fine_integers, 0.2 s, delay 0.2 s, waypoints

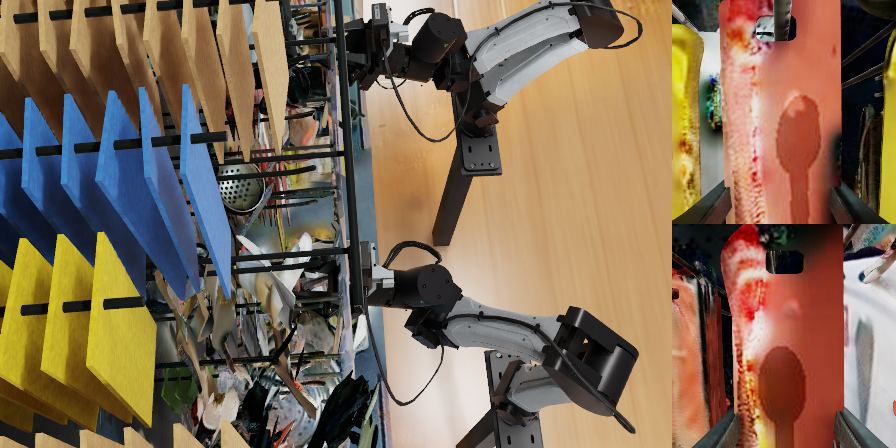R 304 -251 771, 93 0 37, 0 -100 -1, 43. L 362 146 784, 92 -1 38, -2 -100 2, 43. Camera 327 534 1895, -2 -39 -92, -100 6 0
30446,-25071,77145,-17577,76,-26014,4310,36158,14618,78397,17266,61,25898,4302

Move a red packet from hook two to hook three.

30461,-25075,77141,-17610,46,-26106,0,32498,14889,78940,17698,-160,25944,0
